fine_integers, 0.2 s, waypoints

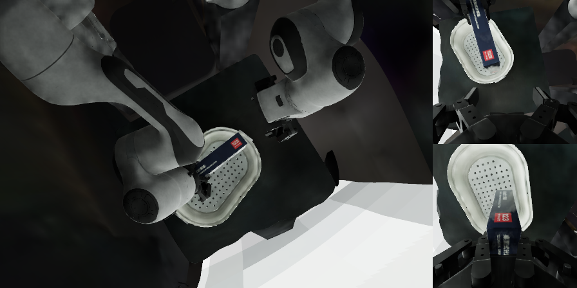R 482 -91 212, -3 34 -94, -98 -19 -4, 31. L 430 106 297, -3 -34 -94, -100 10 0, 85. Camera 485 -47 1252, -5 2 -100, 45 89 0
48170,-9113,21177,-22196,18207,3475,3130,43012,10555,29695,19218,-21208,3473,8464

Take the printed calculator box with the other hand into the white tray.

53094,-10951,19502,-24359,16094,4317,5,42944,11279,29343,19163,-21324,3432,8500
